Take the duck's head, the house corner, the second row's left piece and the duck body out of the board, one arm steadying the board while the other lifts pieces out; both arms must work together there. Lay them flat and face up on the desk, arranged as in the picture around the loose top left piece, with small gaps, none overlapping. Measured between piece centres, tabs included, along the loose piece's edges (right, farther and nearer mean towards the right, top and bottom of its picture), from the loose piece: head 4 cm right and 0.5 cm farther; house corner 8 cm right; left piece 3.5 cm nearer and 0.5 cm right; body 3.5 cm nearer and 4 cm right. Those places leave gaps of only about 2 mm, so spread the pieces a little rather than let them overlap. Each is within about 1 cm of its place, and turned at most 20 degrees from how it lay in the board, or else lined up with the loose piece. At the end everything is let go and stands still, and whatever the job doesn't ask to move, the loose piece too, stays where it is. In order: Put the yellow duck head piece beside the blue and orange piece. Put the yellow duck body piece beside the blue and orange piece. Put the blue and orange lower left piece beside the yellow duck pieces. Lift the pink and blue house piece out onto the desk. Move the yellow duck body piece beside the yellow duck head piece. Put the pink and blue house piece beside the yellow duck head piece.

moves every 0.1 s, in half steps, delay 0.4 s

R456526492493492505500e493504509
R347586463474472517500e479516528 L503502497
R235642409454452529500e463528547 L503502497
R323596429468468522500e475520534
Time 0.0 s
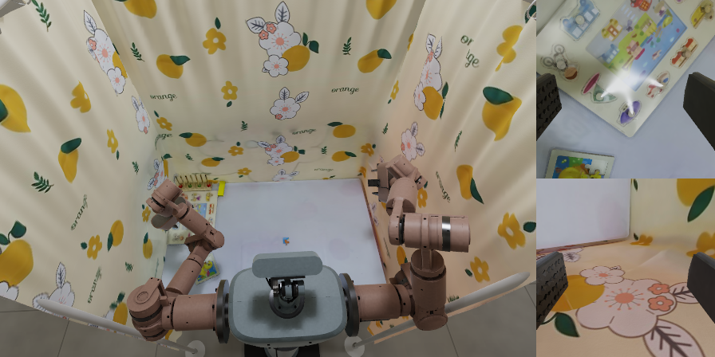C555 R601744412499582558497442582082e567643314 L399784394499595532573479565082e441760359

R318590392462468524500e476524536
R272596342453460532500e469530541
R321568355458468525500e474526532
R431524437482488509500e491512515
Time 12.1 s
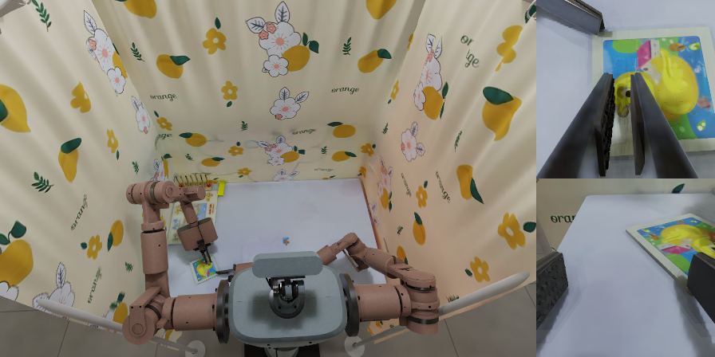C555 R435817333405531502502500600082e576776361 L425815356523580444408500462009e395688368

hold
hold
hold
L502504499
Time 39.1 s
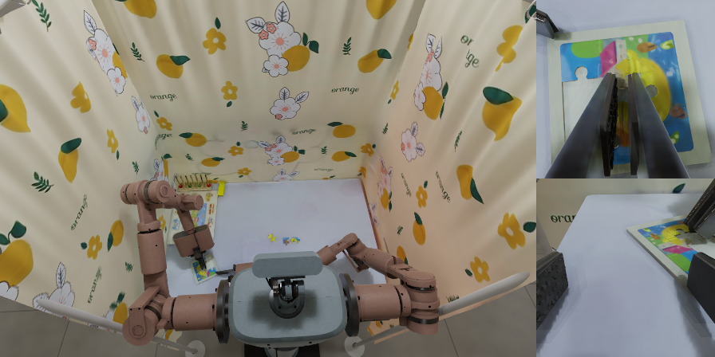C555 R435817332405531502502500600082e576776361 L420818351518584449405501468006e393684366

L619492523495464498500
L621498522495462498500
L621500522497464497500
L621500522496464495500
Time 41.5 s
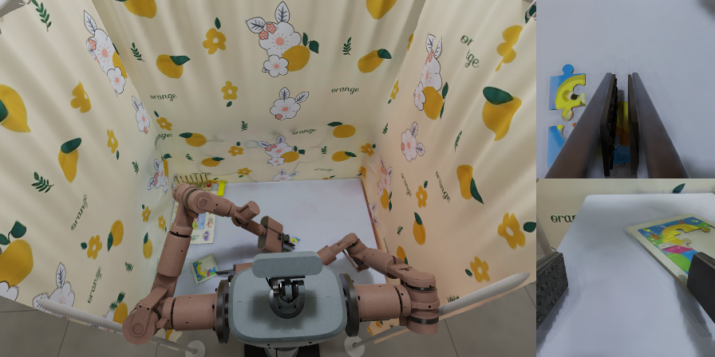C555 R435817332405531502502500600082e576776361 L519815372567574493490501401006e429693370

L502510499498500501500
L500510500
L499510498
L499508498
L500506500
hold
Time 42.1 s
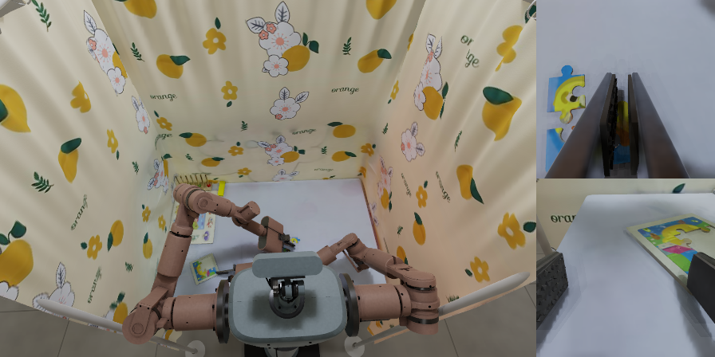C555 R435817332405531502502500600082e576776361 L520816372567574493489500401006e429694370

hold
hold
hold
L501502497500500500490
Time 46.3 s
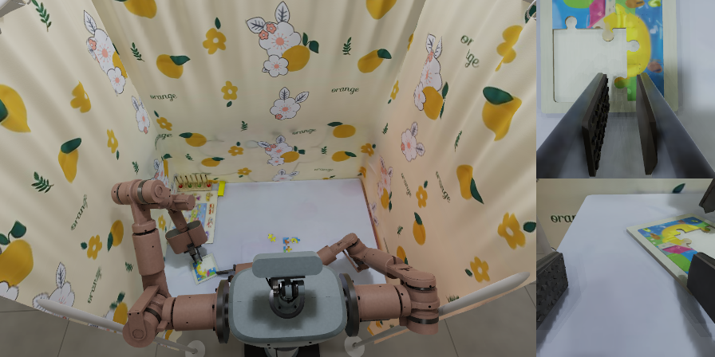C555 R435817332405531502502500600082e576776361 L413816358517591463409501459017e392675361

R499482503500496500500 L496512501501496502500
R494484513500486496460 L497514499
R491490521501474493460 L500516500
R491492532503468492476 L500512500
R491496536503466490488 L499508498
R490498530503474492494 L500504500
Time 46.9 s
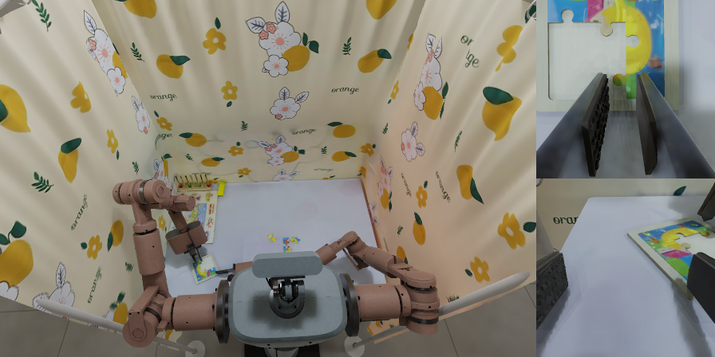C555 R435816333405532501501500600082e576775362 L413817358517591463409500458017e392676361

R492498523502482495500 L500504500
R494500513501488497500
R497502508500494500500
R497502503
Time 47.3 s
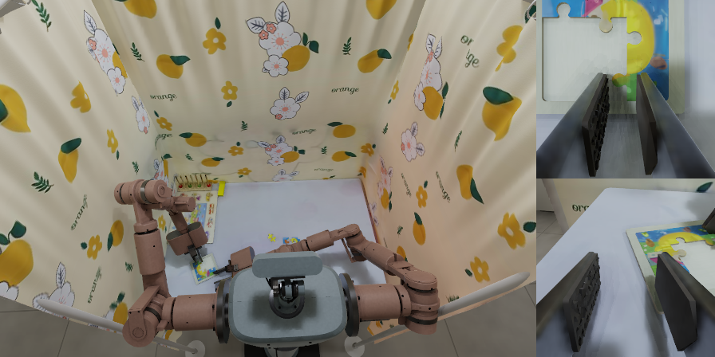C555 R434815339410539478477500597036e576768367 L413819358517591463409500458017e392678362

Re496488506
Re496488506
hold
hold
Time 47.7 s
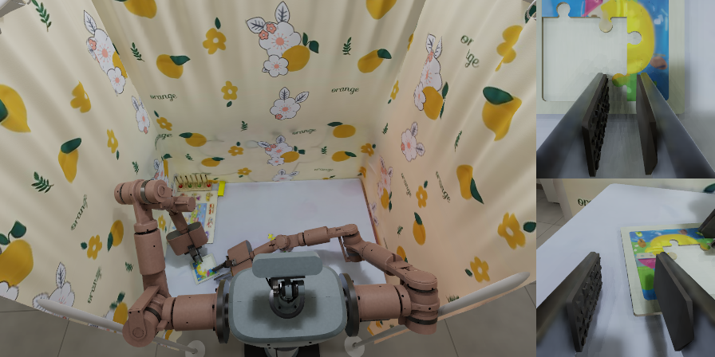C555 R433815341413540472469500595034e574767367 L413819358517591463409500458017e392678362

hold
hold
hold
R502504499 L500504500
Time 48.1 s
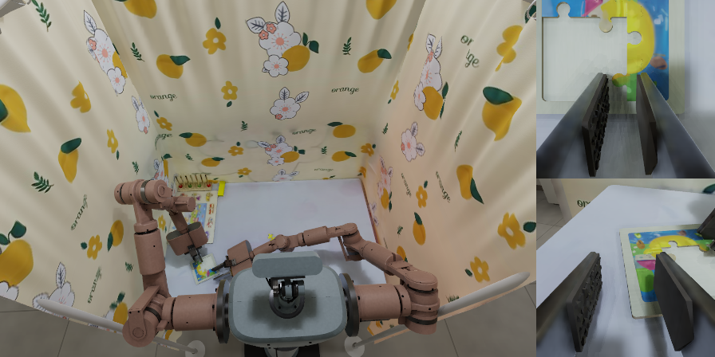C555 R432815341413540472469500595034e573766367 L413819358518591463409500457017e392678362

R501508497501498497500 L500506500
R501510497 L500504500
R500508500 L500506500
R499508498 L500506500
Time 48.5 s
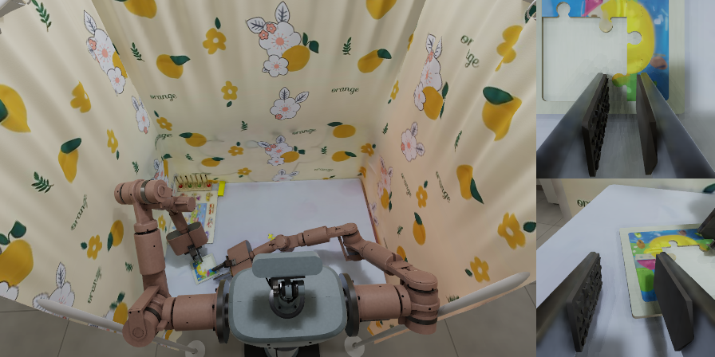C555 R432815341413540472469500595034e573766367 L413819358518591463410500457017e392678362

R499506498 L500506500
R499502503 L500504500
R496500506e493486505 L500506500
R493500509e491484506 L500506500
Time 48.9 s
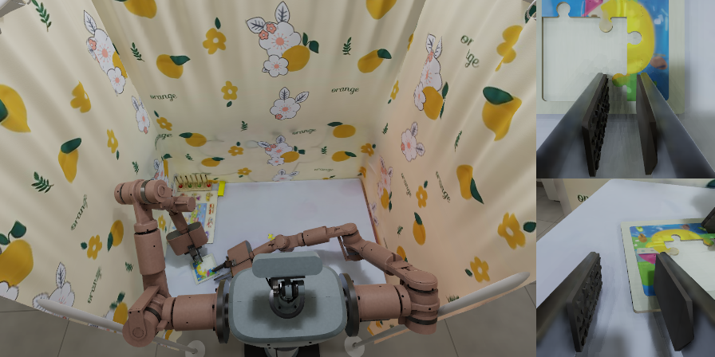C555 R433817341413541471468500595034e573766367 L413819358518591463410500457017e392678362

R494500511 L500506500
R495500509 L501506502
R495500509 L501506502
R495500509 L500504500
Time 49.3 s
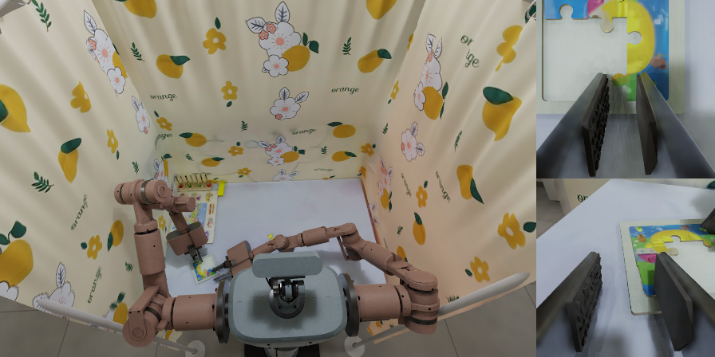C555 R432817341413541471468499595034e572765367 L413819358518591463410500457017e392678362

R494500507 L500506500
R497494503 L501506502
R499484503e496474512 L500506500
R494486517e492474512 L500504500
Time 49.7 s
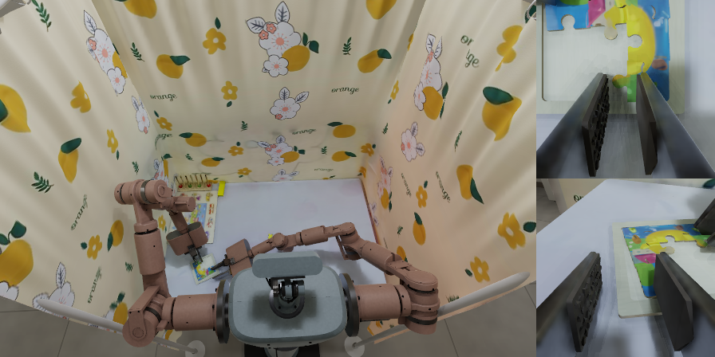C555 R431817343414541471468500595034e570764367 L413819358518591463410500457017e392678362

R490492530498502501500 L501506502
R492498527 L501506502
R494502517 L500504500
R497502508e494490502 L500504500
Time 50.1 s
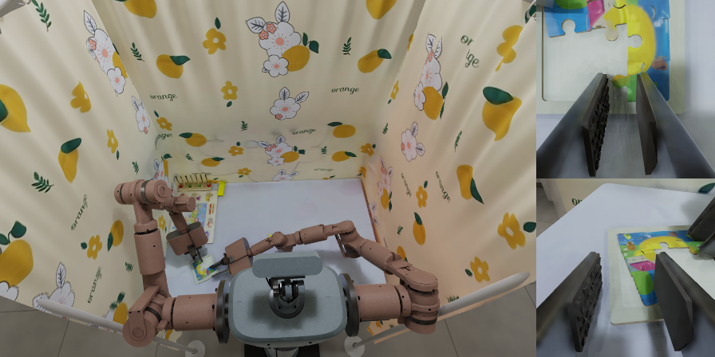C555 R430816345413541471468500595034e569762368 L413819358518591463410500457017e392678362

Re497488503 L500506500
L500506500
L500504500
L500506500
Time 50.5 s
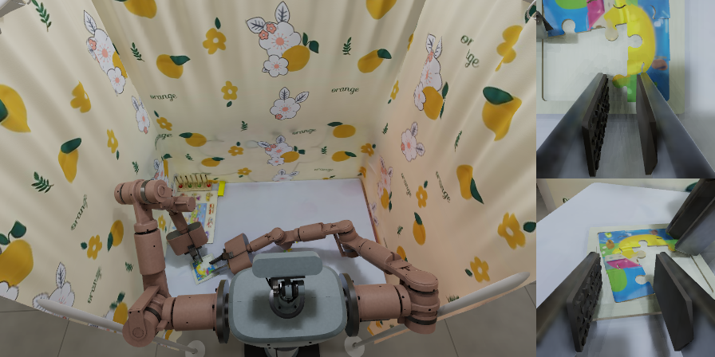C555 R429815349413540472469500595034e568761368 L413819358518591463410500457017e392678362

L501506502
L500500500
L500500500
L496514500
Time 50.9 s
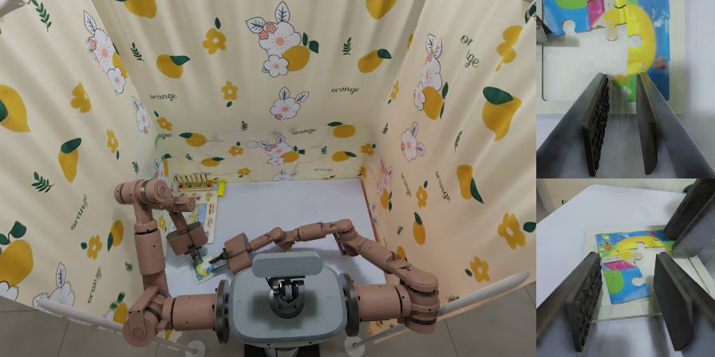C555 R429815350413540472469500595034e568760368 L413819358518591463410500457017e392678362

L499506498
L496512500
L499506496e499504503
L496512500e502508506
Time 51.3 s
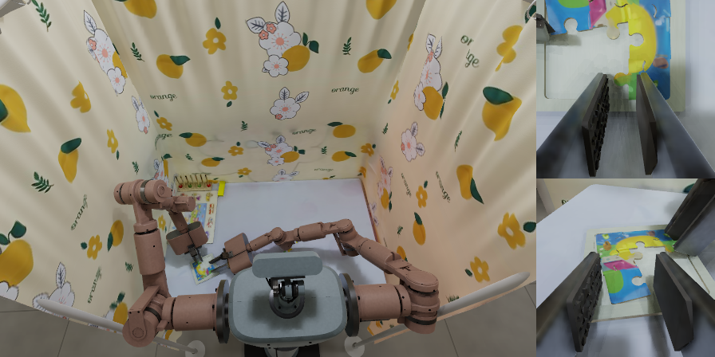C555 R429815350413540472469500595034e568760368 L413819359518591463410500457017e392678362

L499504498
L497512497e502510506
L499506496
L497512497e502508506
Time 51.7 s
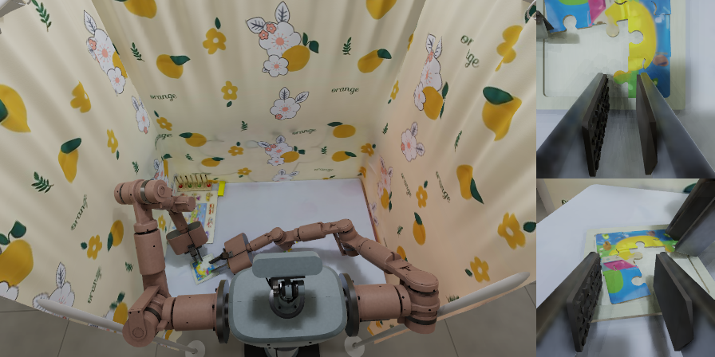C555 R429815350413540472469500595034e568760368 L413819359517592464410500457017e392678362

L499506496
L497512497e502510506
L499504496
L497512497e502510506
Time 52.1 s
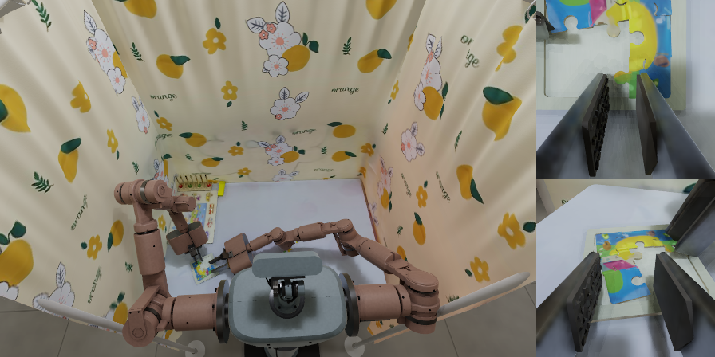C555 R429815350413540472469500595034e568760368 L413819359517592464410500457017e392678362

L499506496
hold
hold
R500500500500498500500 L501502497
